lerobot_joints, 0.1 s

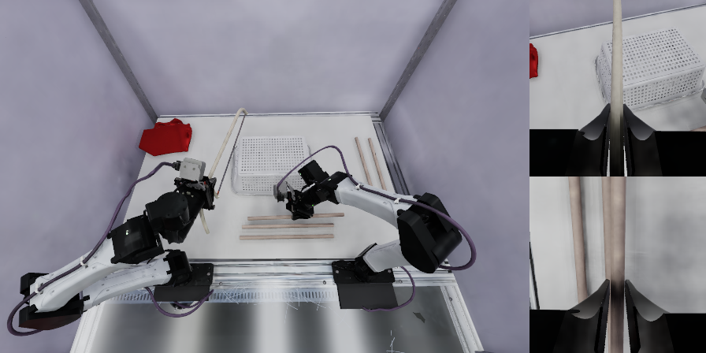R joints 36 84 48 -35 -33 -45, 188 -81 71, -8 61 -79, 99 -2 -12, 14. L joints -63 36 49 -27 -46 -10, 202 167 315, 94 -28 -18, -28 -96 0, 10. Camera -114 14 860, 51 1 -86, -1 -100 -2
{"right_j1.pos": 35.5, "right_j2.pos": 84.2, "right_j3.pos": 48.1, "right_j4.pos": -34.7, "right_j5.pos": -32.6, "right_j6.pos": -45.0, "right_grip.pos": 17, "left_j1.pos": -62.7, "left_j2.pos": 36.3, "left_j3.pos": 48.8, "left_j4.pos": -27.4, "left_j5.pos": -45.7, "left_j6.pos": -9.7, "left_grip.pos": 12}

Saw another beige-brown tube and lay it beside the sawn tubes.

{"right_j1.pos": 35.4, "right_j2.pos": 83.2, "right_j3.pos": 48.0, "right_j4.pos": -27.5, "right_j5.pos": -34.8, "right_j6.pos": -45.2, "right_grip.pos": 0, "left_j1.pos": -62.7, "left_j2.pos": 36.3, "left_j3.pos": 48.8, "left_j4.pos": -27.4, "left_j5.pos": -45.7, "left_j6.pos": -9.7, "left_grip.pos": 0}
